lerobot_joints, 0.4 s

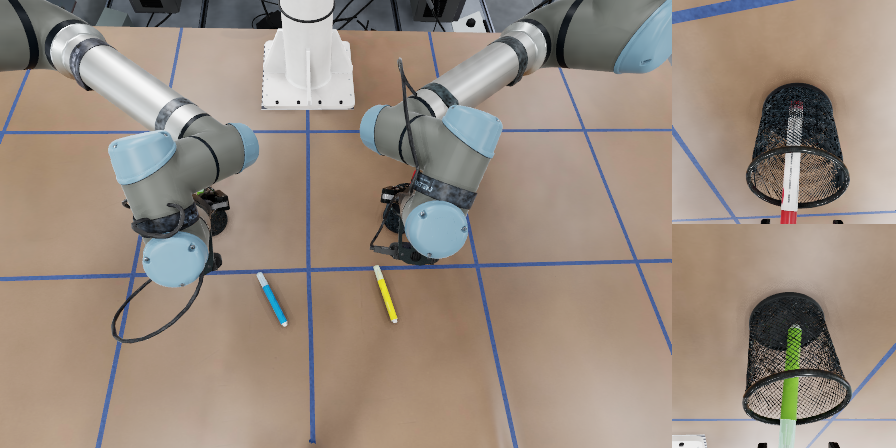R joints 48 -34 65 -144 137 4, 476 -239 143, -70 -19 -69, 18 -98 9, 45. L joints -48 -145 -70 -43 -138 -13, 486 213 150, -61 16 -78, -20 -98 -4, 44. Camera 849 -1 812, -41 7 -91, 5 100 5
{"right_j1.pos": 47.6, "right_j2.pos": -34.2, "right_j3.pos": 64.7, "right_j4.pos": -144.0, "right_j5.pos": 137.1, "right_j6.pos": 4.4, "right_grip.pos": 51, "left_j1.pos": -47.5, "left_j2.pos": -145.4, "left_j3.pos": -69.8, "left_j4.pos": -43.0, "left_j5.pos": -138.0, "left_j6.pos": -13.3, "left_grip.pos": 50}

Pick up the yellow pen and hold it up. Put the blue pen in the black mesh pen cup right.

{"right_j1.pos": 47.9, "right_j2.pos": -36.5, "right_j3.pos": 70.2, "right_j4.pos": -141.3, "right_j5.pos": 136.1, "right_j6.pos": 6.9, "right_grip.pos": 51, "left_j1.pos": -48.2, "left_j2.pos": -142.6, "left_j3.pos": -74.9, "left_j4.pos": -46.2, "left_j5.pos": -138.4, "left_j6.pos": -19.5, "left_grip.pos": 50}
